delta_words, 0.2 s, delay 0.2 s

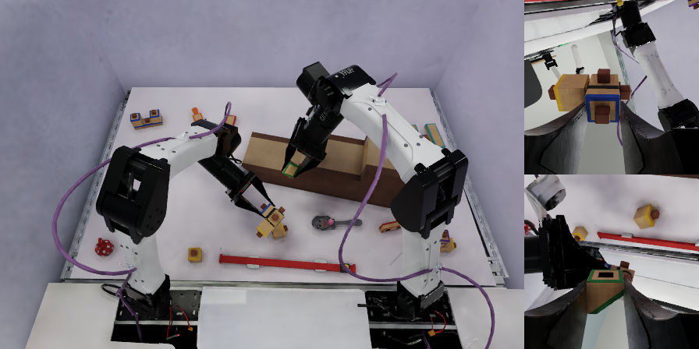R 57 639 393, -41 90 -11, 86 35 -36, 31. L -6 686 310, 71 51 -48, 68 -34 65, 31. Camera 836, -2 86 51, 100 2 0

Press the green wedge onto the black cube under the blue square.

R left 28 up 19 near 72 tipnear 13 cw 8 tipleft 2 close 31 L down 2 away 1 tipaway 0 close 31
